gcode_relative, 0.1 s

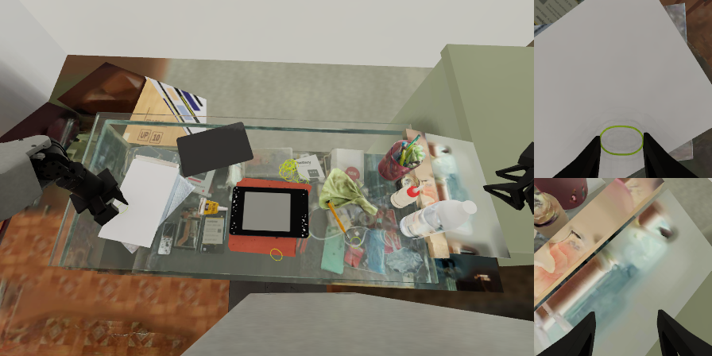R 374 -488 113, 45 33 -83, 68 -73 7, 48. L 336 440 38, -20 -20 -96, -68 73 -1, 33. Base. Head 0 69. Camera 161 59 701, 36 0 -93, -1 -100 0

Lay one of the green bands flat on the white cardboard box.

T1 G91 G1 X0.0 Y0.0 Z0.0 A0.0 B0.0 C0.0 S49.1
T2 G91 G1 X-0.6 Y0.2 Z-0.8 A0.0 B0.0 C0.0 S43.8
